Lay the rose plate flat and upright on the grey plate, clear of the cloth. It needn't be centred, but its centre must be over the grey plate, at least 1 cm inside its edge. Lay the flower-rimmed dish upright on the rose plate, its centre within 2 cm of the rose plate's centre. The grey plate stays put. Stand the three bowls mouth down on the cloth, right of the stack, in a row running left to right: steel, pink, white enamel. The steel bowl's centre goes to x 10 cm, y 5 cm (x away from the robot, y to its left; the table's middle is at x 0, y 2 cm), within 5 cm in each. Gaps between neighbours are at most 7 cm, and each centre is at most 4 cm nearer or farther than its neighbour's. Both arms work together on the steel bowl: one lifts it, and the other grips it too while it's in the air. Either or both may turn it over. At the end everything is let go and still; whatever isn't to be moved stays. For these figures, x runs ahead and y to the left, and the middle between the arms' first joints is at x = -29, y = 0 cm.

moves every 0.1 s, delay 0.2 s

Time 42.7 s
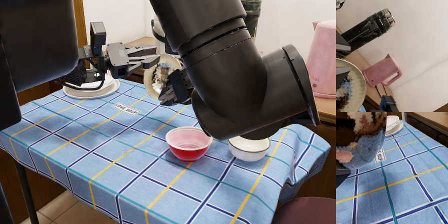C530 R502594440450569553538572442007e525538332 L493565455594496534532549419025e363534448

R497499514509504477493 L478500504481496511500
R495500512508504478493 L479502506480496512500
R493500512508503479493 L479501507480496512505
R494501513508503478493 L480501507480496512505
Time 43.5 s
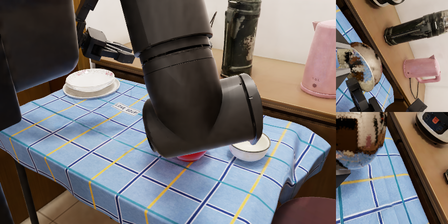C530 R505595452507569572573545449007e510543329 L476568458582548531532506406030e349520453

R492504512507503479493 L481499512482496512500
R494504512507503478493 L482498513482496512500
R496503513507504477493 L483499513483495511500
R496503514507504477493 L483499515484495511500
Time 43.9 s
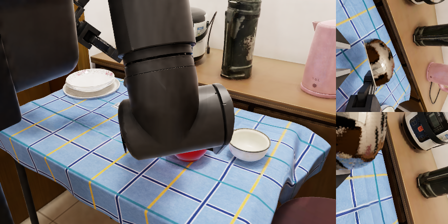C530 R505595457533553578582525449007e502545332 L468570459570570516538483409031e348513458

R496506514507503480493 L487500511488497508500
R497510513506503481493 L493499512493498505500
R499523508504502487493 L496500505497499502500
R498534506502501493493e496504532 L499499505
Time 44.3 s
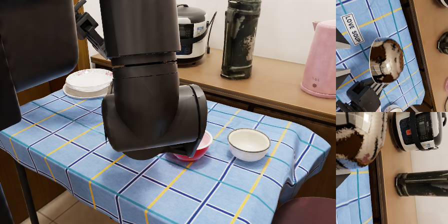C530 R505597462551532580584504445007e496548340 L462570462560580504545471415031e348510462

R500537503500500497493e500503531
R499532504
R499520503
R499511502
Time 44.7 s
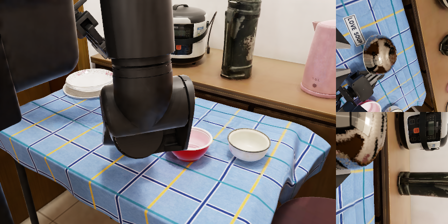C530 R505610463553528580583501445007e494549350 L462569463560580505545471416031e348509463

R500502503e505500509
R500500502e506500506
R500498502
hold
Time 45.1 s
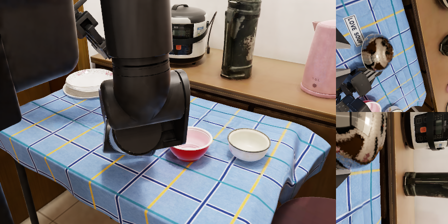C530 R504613463553528580583501445007e493549354 L462569463560580505545471416031e348509463

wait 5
R500500501500500499514
R500500501500500499513
R499500500500500500511
hold
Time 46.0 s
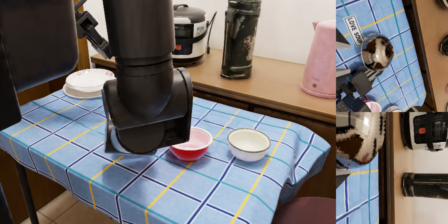C530 R505613464553527580584500445016e494549355 L462569463560580505545471416031e348509463

hold
R500502499
R500502499
R501502496498500501500
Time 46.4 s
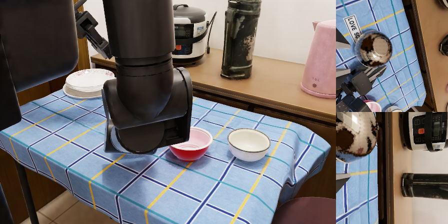C530 R504613464553527580584500445019e494549354 L462569463560580505545471416031e348509463

R502502494496500503500
R506502488493500505500
R508502484491501506500
R503499474490501507500e525495471
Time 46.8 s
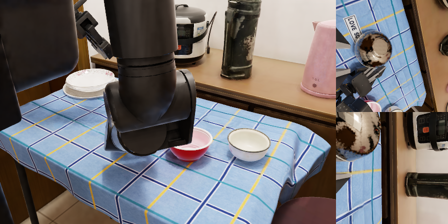C530 R505614461551535579584500445019e497549350 L462569463560580505545471416031e348509463

R496496466490500507500e525492466
R487482463491496505500 L507505493
R483470463492494505500 L515510485500499500500
R489459466494492505500 L529519469
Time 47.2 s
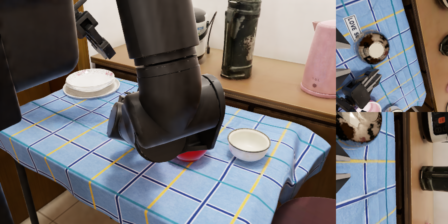C530 R504612449548550572584499445019e507546337 L463570463560580505546472416031e351513462

R496455468494490504500 L539525459499499500500
R519462468494490503505 L546528451
R539471467494490502505 L546527450498499499500
R553477465493490501507 L546527451
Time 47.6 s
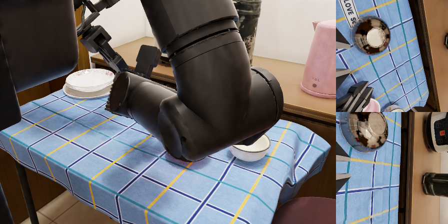C530 R503597436534560572590501457020e522535323 L476580450559580507548473417031e362528455

R555478465493490501505e552437474 L545528450
R557479465493489500500e548428481 L543528452498499500500
R556481464492490500500 L542527452
R555481465492490500500 L531520462
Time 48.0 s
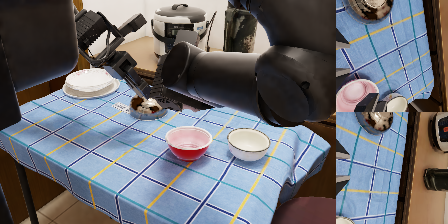C530 R523588421521569570596501471027e543510314 L494591433560580508549472418031e378542444

R552482466492490501500 L521513474
R540487474494492500500 L510507489
R529493481495494498500 L504502494
R512498490497497499500
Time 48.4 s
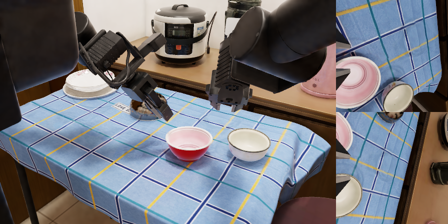C530 R543581409511575565599501483027e557481316 L503597422560580507549471418031e388547437

R505500496
hold
hold
hold
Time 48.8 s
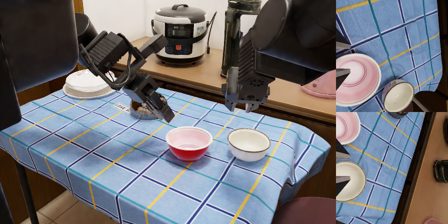C530 R545581407510576564599500486027e560472320 L503597422560580507549471418031e389547436

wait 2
L504505502
L507510504
L514517505
L518522506
L516522504
L512520502
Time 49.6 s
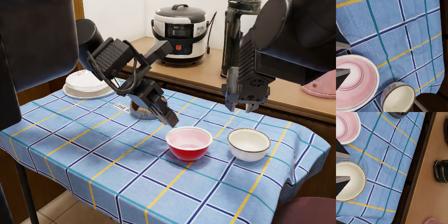C530 R545581407510576564599500486027e560472320 L508604424559580507549471418031e393547436

L507514499
L505509499
L503503500500499500469
L502501500500499500469e502498506
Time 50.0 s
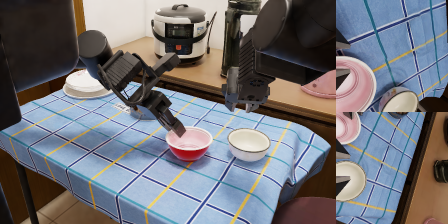C530 R545581407510576564599500485027e560472320 L511610424559580507549471418031e397547435

L501500500500500500480e501498506
L499500501500501500494
L499500502500500500494
L499500502500500500494
